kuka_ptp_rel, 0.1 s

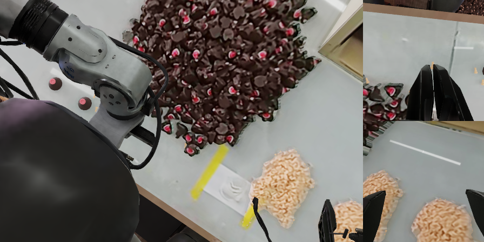R joints -7 -20 -40 -29 -15 52 81, 242 -265 86, 72 35 -60, 40 -91 -5, 82. L joints -89 60 -95 -33 2 -1 -71, 138 76 41, -26 -3 -97, -14 99 1, 3. Camera 120 -48 693, 13 10 -99, 60 -80 0

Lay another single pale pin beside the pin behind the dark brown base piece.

L: PTP_REL {A1 -0.03, A2 1.60, A3 -0.01, A4 0.88, A5 0.09, A6 -2.46, A7 0.03}
L: GRIP(0.0)
